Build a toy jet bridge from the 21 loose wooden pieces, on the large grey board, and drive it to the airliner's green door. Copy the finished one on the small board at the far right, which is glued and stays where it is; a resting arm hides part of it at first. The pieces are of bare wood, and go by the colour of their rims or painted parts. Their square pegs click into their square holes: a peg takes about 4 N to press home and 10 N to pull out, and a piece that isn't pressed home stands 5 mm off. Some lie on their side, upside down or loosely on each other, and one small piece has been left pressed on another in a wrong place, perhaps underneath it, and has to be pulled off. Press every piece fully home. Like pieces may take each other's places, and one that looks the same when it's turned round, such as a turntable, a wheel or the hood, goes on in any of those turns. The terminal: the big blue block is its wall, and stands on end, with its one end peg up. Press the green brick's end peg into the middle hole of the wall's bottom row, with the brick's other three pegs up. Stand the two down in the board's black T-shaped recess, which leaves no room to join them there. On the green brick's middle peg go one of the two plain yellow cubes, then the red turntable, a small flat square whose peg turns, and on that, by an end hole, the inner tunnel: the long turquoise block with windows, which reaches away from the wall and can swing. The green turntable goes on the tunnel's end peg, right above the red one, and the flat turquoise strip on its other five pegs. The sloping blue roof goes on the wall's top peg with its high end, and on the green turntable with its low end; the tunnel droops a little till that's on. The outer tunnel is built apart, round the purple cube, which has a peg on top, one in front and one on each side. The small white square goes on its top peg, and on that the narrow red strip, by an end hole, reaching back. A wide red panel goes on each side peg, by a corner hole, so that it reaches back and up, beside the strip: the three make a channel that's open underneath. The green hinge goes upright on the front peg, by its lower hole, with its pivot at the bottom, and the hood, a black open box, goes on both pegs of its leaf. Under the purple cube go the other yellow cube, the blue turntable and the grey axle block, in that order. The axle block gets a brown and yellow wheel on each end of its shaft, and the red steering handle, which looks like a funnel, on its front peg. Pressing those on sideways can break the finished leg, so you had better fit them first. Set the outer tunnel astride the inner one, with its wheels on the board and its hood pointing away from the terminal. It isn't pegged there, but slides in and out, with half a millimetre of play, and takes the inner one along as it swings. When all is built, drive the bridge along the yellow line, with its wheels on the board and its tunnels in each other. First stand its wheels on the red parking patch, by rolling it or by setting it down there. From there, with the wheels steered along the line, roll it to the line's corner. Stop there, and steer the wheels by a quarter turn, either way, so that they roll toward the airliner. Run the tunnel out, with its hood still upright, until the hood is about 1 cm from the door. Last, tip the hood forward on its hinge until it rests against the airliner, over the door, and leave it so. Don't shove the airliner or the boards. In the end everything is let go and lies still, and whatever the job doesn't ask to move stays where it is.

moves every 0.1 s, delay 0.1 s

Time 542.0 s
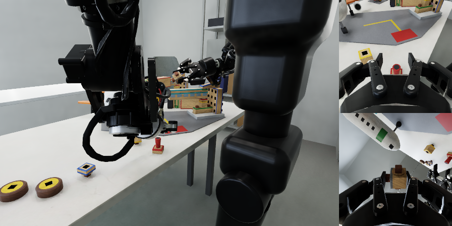C517 R500523442409524467459444572043e605467492 L490555391510549586599498489055e480470307

R498499495492502499490 L501513488498503501500
R497499495489504499490 L502507494e506506494
R496498494484506498490e505517495 L501502498e507504493
R496499493482507498490e506520494
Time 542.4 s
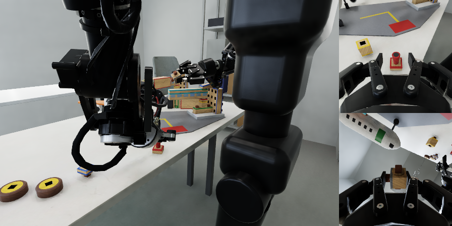C517 R499522441407521469463457582043e605470491 L490557389512550586599498487055e481471306

R496499494482507498490 L502502499
R496499494482507498490
R496498495482507499490
R496499496482508499490
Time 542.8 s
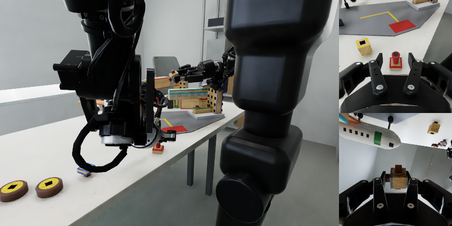C517 R497521440405516474471480594043e607477489 L491558389512550586599498487055e482472305

R496500497483508499490 Le506502494
R497499497483508499490e506520490 Le507503493
R497499498482509498490e508521488
R497501498482509498490
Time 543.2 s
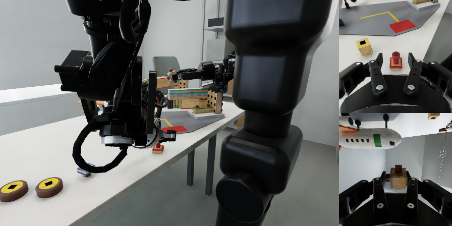C517 R495520440402512483484504599043e608483486 L491558389512551585599497487055e483472304

R497501498483509499490
R498501500483509499490
R498501500483509499490
R499500499490506499490e507515489
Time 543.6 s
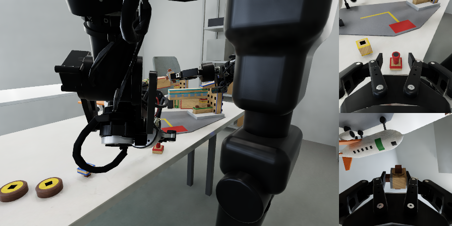C517 R494521441401511494497528596043e609489482 L491558389512550586599498487055e483472304

R500499497497502500490e506509492
hold
hold
hold
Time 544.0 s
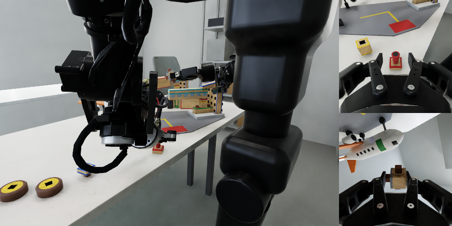C517 R494520441401511496499531595043e610491480 L491558389512550585599498487055e483474304

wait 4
L501508504
L501514507
L502512508
L501510508
L501509507
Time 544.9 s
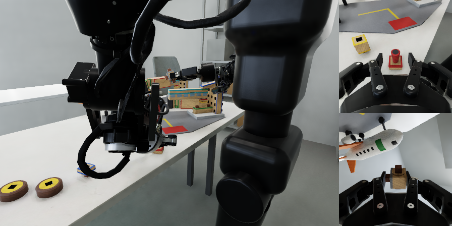C517 R494520441401511496499531595043e610491480 L491563391512550585599498487055e484477306

L501508506
L501507505
L500504503e505506498
L501504503e505506498
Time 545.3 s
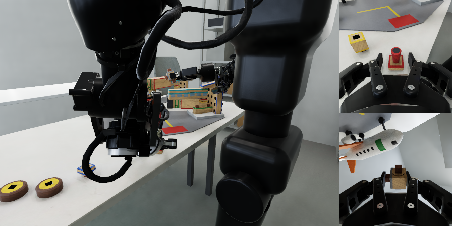C517 R494520441401511496499531595043e610491480 L492566393513550585599498487055e484480308

L500505503
L502506504
L501504502
L500501501500500501460
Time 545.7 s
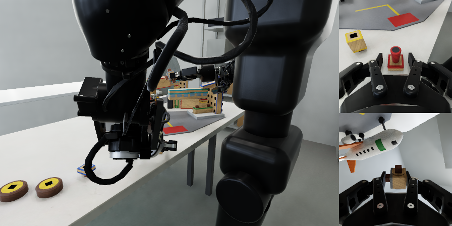C517 R494520441401511496499531595043e610491480 L492568394512550585599498487055e486482308

L499500501500500501460
L500499501500499500460
L500499500500499500470
L500499500500500500470
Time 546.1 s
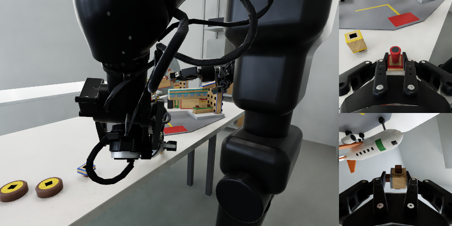C517 R494520441401511496499531595043e610491480 L492568395512550586599498488031e486483308

L499500499500500500470
hold
hold
hold
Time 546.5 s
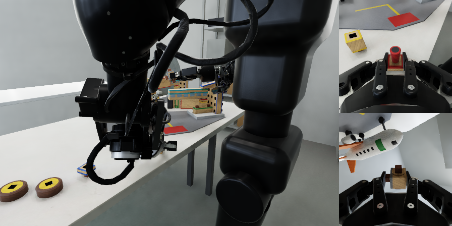C517 R494520441401511496499531595043e610492480 L492568394512551586599498488031e485481307

hold
R497501499 L499485502500499499490
R494501499 L498470504499497498490
R495501499499499500490 L497473503
R497500500 L493481509499493495490
R499499501e506506495 L490486516498487489490
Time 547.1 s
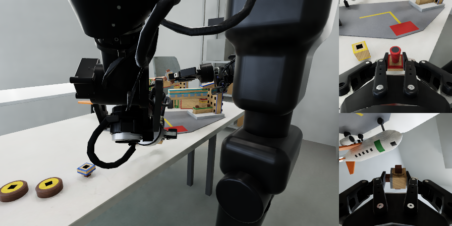C517 R492521440401511495498532595043e609492479 L490559396508552585600493495031e484476305

R499499501e508507493 L491485521499486487490
L492486520499487487490
L493487520498488486490
L494487520498489486490
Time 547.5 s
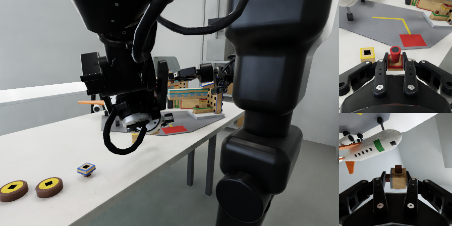C517 R492520440401510495498532595043e611494478 L486554404502554584595473515031e483475305

L495486521499489485490
Re507506494 L496486521500489484490
Re507506493 L498485521500491484490
L499485521500491484490
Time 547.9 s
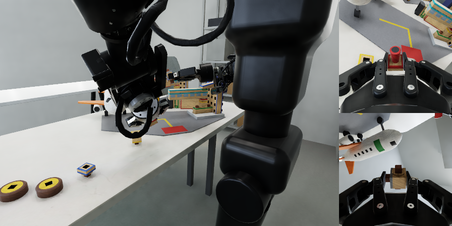C517 R492521440401511495498532595043e612494477 L482548413501556583581451533031e482475307

L499485521500492483490
L501485521501493483490
L501484521501493483490
L502483521501494482490
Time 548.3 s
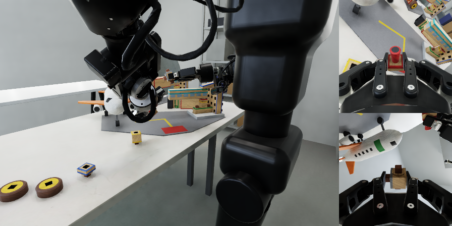C517 R492521440401511495498532595043e612495476 L482544419505556583564435541031e481476310

Re506505494 L502482521502494482490
Re506506494 L502482521502494482490
L503483520502495481490
L503481521502496482490
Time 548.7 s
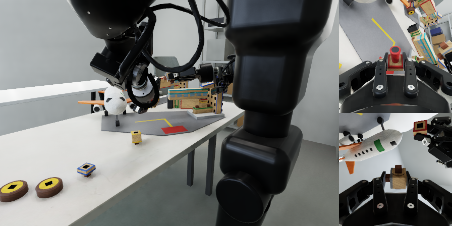C517 R492521440401511495498532595043e614496475 L482536428513552584537418544031e479478313

L502481521502496482490
L503480521503496482490
L502480520504497482490
L503479520504497482490
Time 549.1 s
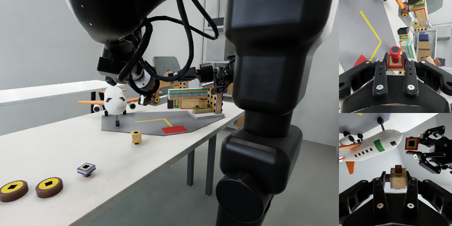C517 R492521440401511495498532595043e614496475 L483530434521545587514411543031e478480317

Re505504495 L501486513502498489490
Re505505494 L502488511502499491490
L502488511502499490490
L502487511503499490490
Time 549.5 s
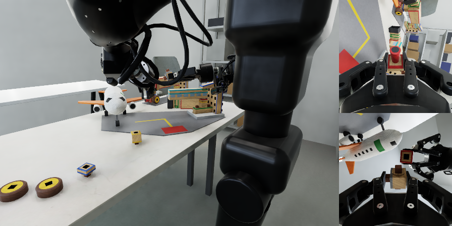C517 R492521440401511495498532595043e615497474 L483524439526539588496409541031e478482320

L501490509502499492490
L502493508502499495490
L504493507502499496490
L504494506502499495490
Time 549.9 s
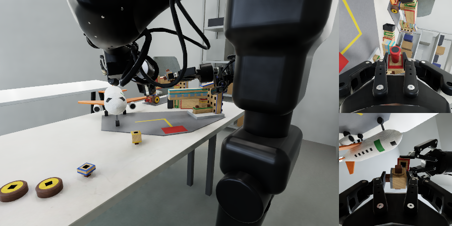C517 R492521440401511495498532595043e615497474 L484522442527535590488409539031e478483322

L504494506501500495490
L504494506501500496490
L503494506501500497490
Re503503496 L502497503
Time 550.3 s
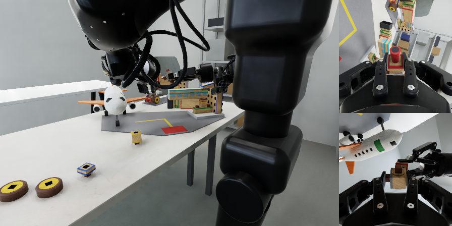C517 R492521440401511495498531595043e615498473 L485520444529533590483409539031e478483323

Re503503496 L501498502
hold
hold
hold
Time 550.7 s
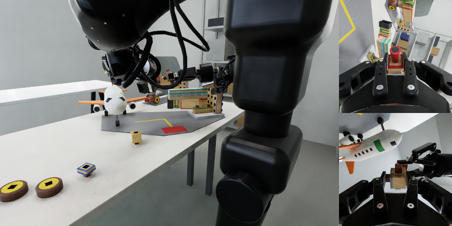C517 R492521440401511495498532595043e616498473 L485520444529533590483409538031e478484323

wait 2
R499500500 L502499501
R497500500 L503499501501500500490
R497501500 L504500501
R496500500 L504501501
R497499499 L503503501
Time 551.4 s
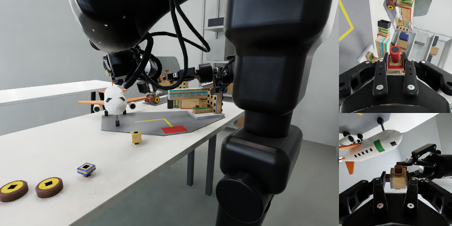C517 R491521440401511495498531595043e615499472 L486520445529532590483409537031e478484323

R498497498 L502504502
R498495498 L502505502
R498494497 L502505501
R498496498499499503490 L503504501501502497490
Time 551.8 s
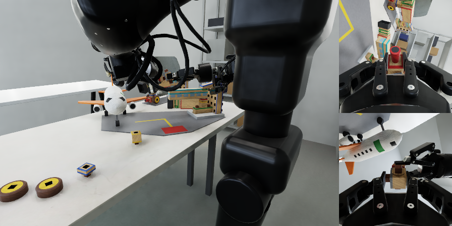C517 R491521440401511495499531595043e615499472 L486521445528532591483409537031e478485324

R498497498498497507490e503504495 L503503501502503494490
R499499498498496508490 L504503501502503493490
R499500497498496507490 L503503501501503493490
R498500497498496507490 L503502500501503493490
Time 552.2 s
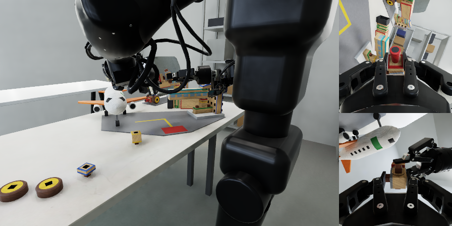C517 R490520440400502491492533594043e615500471 L487521446535526590476410535031e479486326

R498500498497497507490 L503501500502503493490
R499501499498498504490 L502500500501502496490
R500502499 L502500500
L502499500
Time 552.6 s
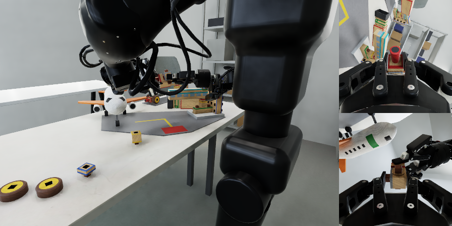C517 R490520440401496488488534593043e615501470 L487522446538523590471411535031e479487328

L502499499
L502499499
L502499500
hold
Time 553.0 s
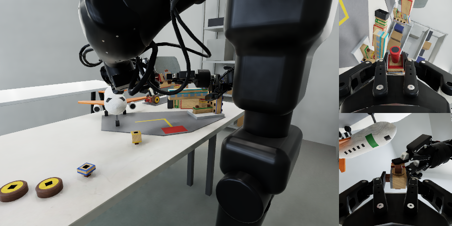C517 R490520439401495488487535593043e614501470 L487521446539523589472411535031e479487328

hold
R499500499 L503499500
L505498501501501500490
R499500499 L506498501501502500490
R498500498499499498490 L508497502502502501490
R498500499 L508497502
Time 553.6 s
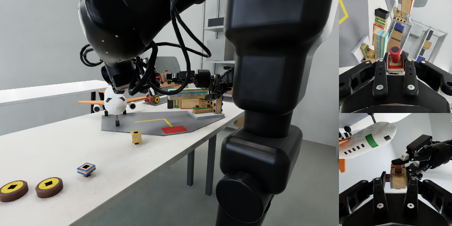C517 R490521439401497488488535593043e614501470 L488522445539523589473410535031e479487328

R499498499500499501490 L508496502502503498490
R499498499500499503490 L508496502502503496490
R499498499501500503490 L507497502501502496490
R500499498502501503490 L507497501499500497490
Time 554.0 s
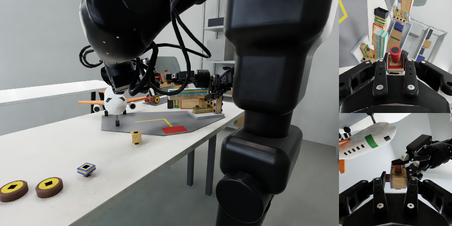C517 R489520440401495488487535593043e614501470 L488521446540522589471411534031e479487328

R500499498502501500490 L507497501499500499490
R500500496501501498490 L507498500499500501490
R500500497500499498490 L507497500501502501490
R500500497499498500490 L508497500503504500490
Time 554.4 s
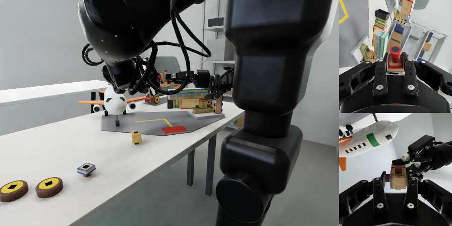C517 R489520440401496489488534593043e614501469 L488521446538523589472411535031e479487327

R500499497 L507497500502503499490
R500499498 L507498501
R500499498 L507497501
R500499498 L507497501
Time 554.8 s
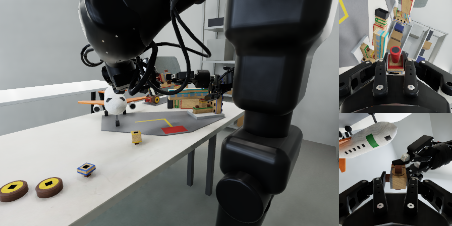C517 R489520440401495489488534593043e614501469 L488521446539523589472411535031e479487328

R500499498 L507497501
R500499498 L507497501
R500499498 L507497501
R500499498 L507497501
R500499498 L507497501
R500499498 L507497501
R500499498 L507497501
R500499498 L507497501
R500499498 L507497501
L504498500
R500499499 L501499500501501500490
L498500499500500500490
R501500500 L496501499500499500490
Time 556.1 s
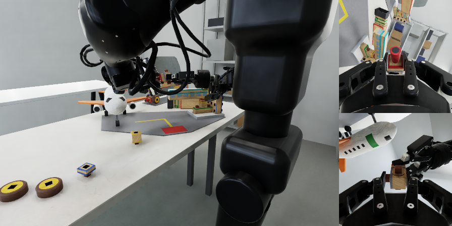C517 R489520439401495489488534593043e614501469 L488521446539522589472411535031e479487328

L496501499
L496501500
L496501500
L496501500
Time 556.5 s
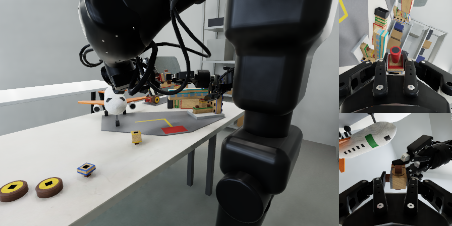C517 R489520439401495488487534593043e614501470 L488521445540522589472411535031e479487328

L496501500
L496501500
L496501500
L497501500
L497501500
L497501500
L497501500
L497501500
L497501500
L497501500
L499500500
L501499500
R499500499500500500520
R499500499500500500520
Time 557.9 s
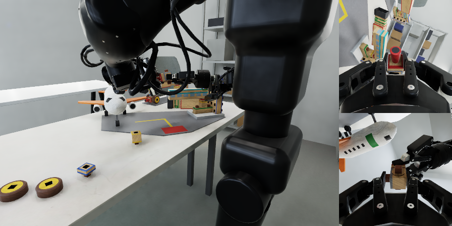C517 R490520440401495488487534593044e614501470 L488521446539522589472411535031e478487328

R500500499500500500518 L503509497497503507490
R499500500500500500505 L507518493493507513490
L507520492492508516490
L506519492492507517490
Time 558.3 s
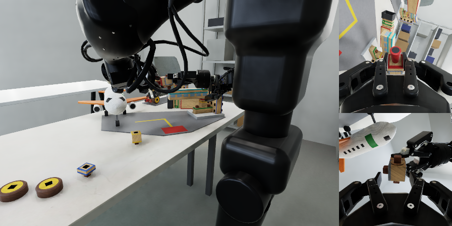C517 R490520439401495488487534593062e616500470 L489528443539538584491411544031e477485328

R515500503 L506519492493506517490
R530500505 L505517492494507517490
R525503504 L504510495496505510490
R512488501504495500485 L503510495496504511490
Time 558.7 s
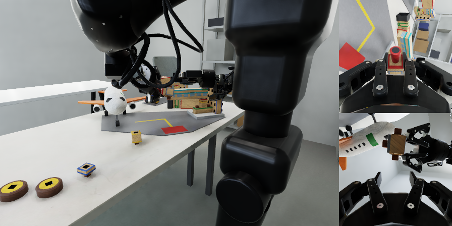C517 R497520439401495486486534593060e620497472 L490535441535551578512415551031e476483328

R505470499508490502485 L503516493495505515490
R502477503507493502490 L504510495497505510490
R499482503507493502500 L503509495497505510490
R497481500509489501500 L501513493496506516490
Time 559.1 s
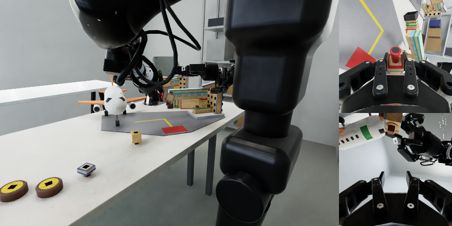C517 R498512438403495475475526593048e621492477 L490539439530560574528420553031e475482328

R495476501512488503500 L502514492496506518490
R495478502512488503500 L501513493497506518490
R496484502511488502500 L501513493498507518490
R495487504512488502500 L500512493499507518490
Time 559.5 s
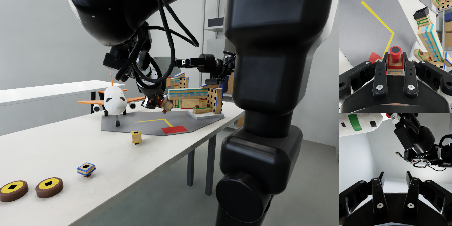C517 R498505436410497457457511590048e618485483 L489545437518570570552433553031e475481328

R496499504512489501500 L500510494500507518490
R496508505512489501500 L500510495500506518490
R498508504507494500500 L501509495500506518490
R498502502 L502508495501507518490
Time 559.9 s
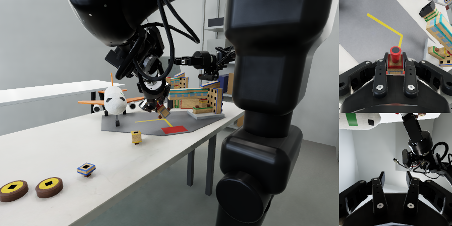C517 R497506437416504445445498584048e614481486 L487548435504572569573451548031e475481328

L503506497503507517490
L503506497503507517490
L504506498504507517490
L504504499505507516490
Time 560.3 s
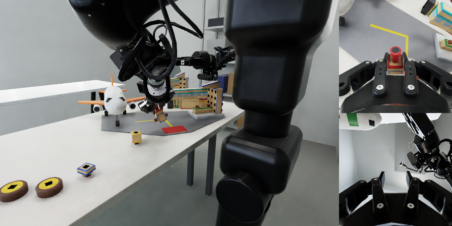C517 R497506437417504445445498583048e613481487 L487550434491567574588470538031e476482327

L505504499505507516490
L505502499506507516490
L506503499507507515490
L505505499507507515490
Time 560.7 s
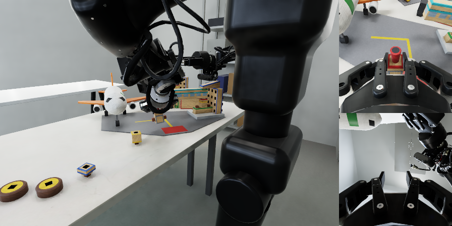C517 R497506437417504445445498583048e613481487 L488549434484556581596489527031e477484327

L505512499504505510490
L504515499501502504490
L504513500
L504510500501501501490
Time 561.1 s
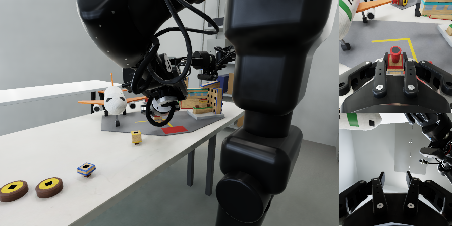C517 R497506437417504445445498583048e613481487 L488554434482551584597498523031e479487327

L504508500
L504509499
L504508500
Re497496502 L503508500
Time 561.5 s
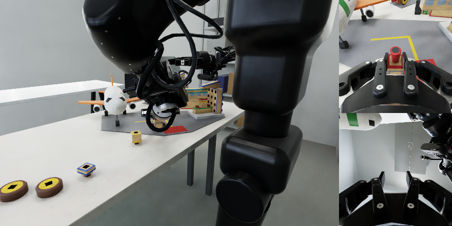C517 R497506437417504445445498583048e613481487 L488557434482550585597498522031e480489328

Re497496503 L503507500
L504504500e505505498
L504502500e504504497
L503501500
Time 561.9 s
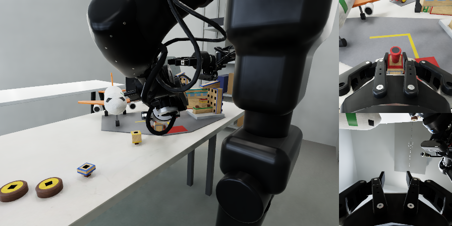C517 R497506437417504445445498583048e613480487 L489558434482550585598498522031e481490328

L503501500
L503501501
L502501501
L501500500
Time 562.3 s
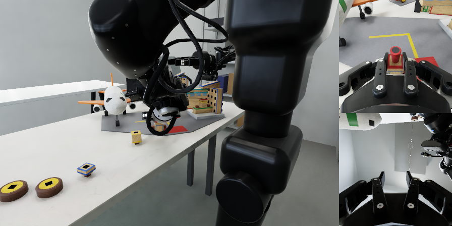C517 R497506437417504445445498583048e613480487 L489558434482550585598498522031e481491328

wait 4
L500500500500500500521
R500499500 L500500500500500500521
L500488491499500499518
L500476482
